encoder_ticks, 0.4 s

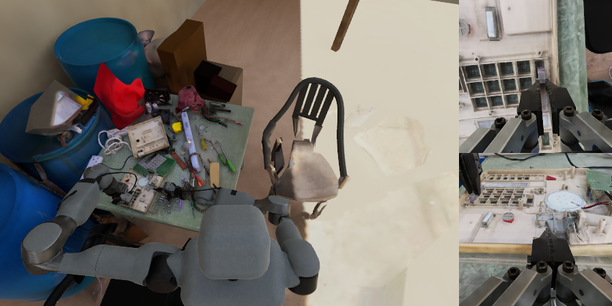R joints -13 90 -53 74 47 -12 -2, 420 416 23, 24 92 -32, 97 -25 0, 0. L joints 81 15 -25 -92 -9 -17 64, 345 546 18, 0 1 -100, -95 30 0, 5. Camera -97 -3 1207, 53 2 -85, 1 -100 -1
1895,3072,1443,2888,2588,1917,2027,0,2969,2219,1768,1004,1950,1855,2778,5

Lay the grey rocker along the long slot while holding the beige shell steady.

1892,3070,1439,2885,2588,1911,2027,0,2973,2219,1764,1003,1950,1856,2778,17
